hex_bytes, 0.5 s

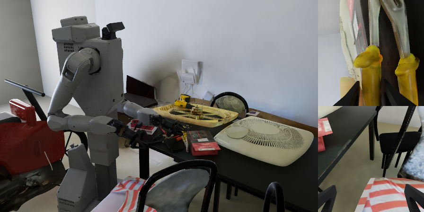R -69 769 1462, 87 39 -31, -34 2 -94, 89. L 176 830 1746, 90 31 -30, -27 95 15, 29. Camera 907, 0 34 94, 100 0 0

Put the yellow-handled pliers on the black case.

8008008008008008000178128107EC7DD80A7DCE6B
